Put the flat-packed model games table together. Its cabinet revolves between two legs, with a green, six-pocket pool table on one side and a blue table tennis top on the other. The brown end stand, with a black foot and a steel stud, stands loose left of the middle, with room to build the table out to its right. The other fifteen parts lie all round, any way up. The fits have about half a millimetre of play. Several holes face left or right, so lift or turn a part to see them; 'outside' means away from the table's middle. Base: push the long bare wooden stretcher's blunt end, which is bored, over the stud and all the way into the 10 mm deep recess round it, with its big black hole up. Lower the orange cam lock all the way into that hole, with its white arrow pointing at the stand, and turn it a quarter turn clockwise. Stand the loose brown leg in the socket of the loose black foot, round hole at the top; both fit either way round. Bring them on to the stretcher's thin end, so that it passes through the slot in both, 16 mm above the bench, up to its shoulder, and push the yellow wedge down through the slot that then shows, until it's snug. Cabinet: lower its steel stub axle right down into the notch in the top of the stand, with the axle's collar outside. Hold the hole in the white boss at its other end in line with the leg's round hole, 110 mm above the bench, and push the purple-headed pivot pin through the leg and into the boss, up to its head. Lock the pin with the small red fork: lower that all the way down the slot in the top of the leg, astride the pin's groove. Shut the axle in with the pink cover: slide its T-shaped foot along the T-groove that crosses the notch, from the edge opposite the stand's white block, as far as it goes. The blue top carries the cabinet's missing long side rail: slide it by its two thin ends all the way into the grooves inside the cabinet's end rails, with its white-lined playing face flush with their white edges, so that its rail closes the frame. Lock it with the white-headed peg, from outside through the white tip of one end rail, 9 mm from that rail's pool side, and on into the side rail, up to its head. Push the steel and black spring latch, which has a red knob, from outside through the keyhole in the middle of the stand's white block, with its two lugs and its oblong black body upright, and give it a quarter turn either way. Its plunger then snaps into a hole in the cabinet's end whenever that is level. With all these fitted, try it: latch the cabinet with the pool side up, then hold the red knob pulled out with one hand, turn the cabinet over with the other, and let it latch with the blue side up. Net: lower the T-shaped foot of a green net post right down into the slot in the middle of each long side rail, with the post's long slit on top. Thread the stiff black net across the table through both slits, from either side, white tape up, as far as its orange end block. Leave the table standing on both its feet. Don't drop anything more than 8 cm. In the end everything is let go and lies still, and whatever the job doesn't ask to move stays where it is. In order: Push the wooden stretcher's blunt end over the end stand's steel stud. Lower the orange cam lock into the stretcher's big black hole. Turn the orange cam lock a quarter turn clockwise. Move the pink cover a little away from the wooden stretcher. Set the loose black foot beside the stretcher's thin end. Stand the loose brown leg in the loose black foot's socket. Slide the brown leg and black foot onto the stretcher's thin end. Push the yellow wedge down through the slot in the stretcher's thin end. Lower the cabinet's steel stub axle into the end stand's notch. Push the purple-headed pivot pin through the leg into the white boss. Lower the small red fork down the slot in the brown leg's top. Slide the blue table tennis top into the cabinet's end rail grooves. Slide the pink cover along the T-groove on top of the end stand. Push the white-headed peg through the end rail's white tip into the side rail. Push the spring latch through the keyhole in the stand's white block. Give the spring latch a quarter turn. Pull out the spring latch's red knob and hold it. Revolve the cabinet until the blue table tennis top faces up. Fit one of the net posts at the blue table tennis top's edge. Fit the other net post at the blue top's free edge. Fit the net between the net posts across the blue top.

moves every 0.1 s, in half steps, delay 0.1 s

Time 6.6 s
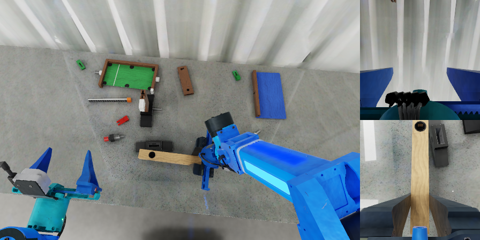C568 R507673288454589505512501599027 L440620282509509599401505509084

R535480565500494504490
R524484543500494504490
R520490539500492506490
R522492551498492506490
